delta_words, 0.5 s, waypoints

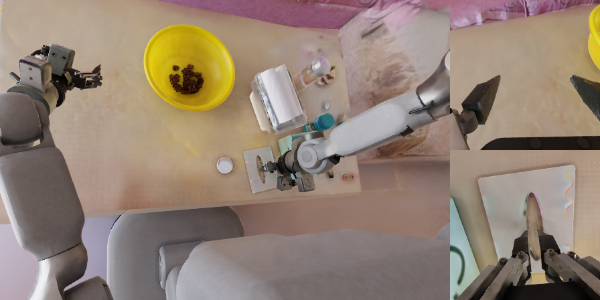R 444 831 117, 1 100 0, -98 1 -22, 14. L -148 717 372, 20 59 78, 97 -1 -24, 88. Camera 850, 33 92 20, 94 -33 0

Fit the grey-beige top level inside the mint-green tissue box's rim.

R left 3 down 7 away 1 tipaway 0 close 1
